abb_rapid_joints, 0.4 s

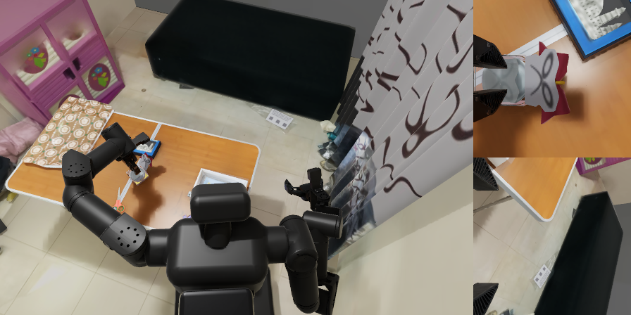R joints 25 -11 -32 -156 -2 71 41, 374 -336 201, 79 19 -58, 25 -97 2, 108. L joints -91 54 -109 -78 47 61 -40, 477 438 72, 0 1 -100, -69 -73 -1, 29. Camera -190 -34 1293, 52 -2 -85, -1 -100 2
T_ROB_R: MoveAbsJ [25.1,-11.4,-31.6,-155.6,-2.4,71.0,41.3], vmax, fine, tool0;
T_ROB_R: g_MoveTo 108.0;
T_ROB_L: MoveAbsJ [-90.8,54.3,-109.4,-78.3,46.8,60.7,-40.5], vmax, fine, tool0;
T_ROB_L: g_MoveTo 29.1;

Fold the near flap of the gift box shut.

T_ROB_L: MoveAbsJ [-94.2,54.6,-109.8,-80.7,46.4,63.5,-42.4], vmax, fine, tool0;
T_ROB_L: g_MoveTo 27.7;
